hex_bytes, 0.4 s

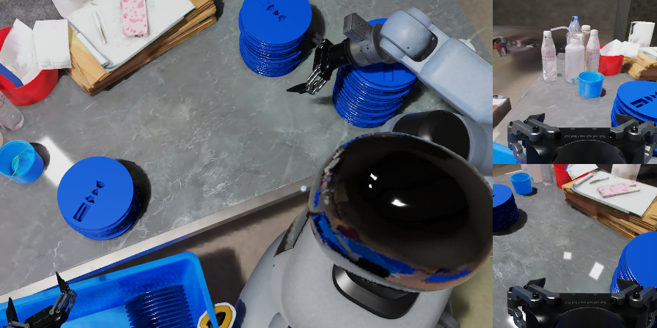R 101 1102 616, -70 70 12, 17 0 99, 103. L -448 1148 135, -46 38 80, 87 -1 50, 103. Camera 1311, 0 94 33, 100 0 0

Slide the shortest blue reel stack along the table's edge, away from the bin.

7CDAB473F81B6957F00007408AE9245BA6B3921000
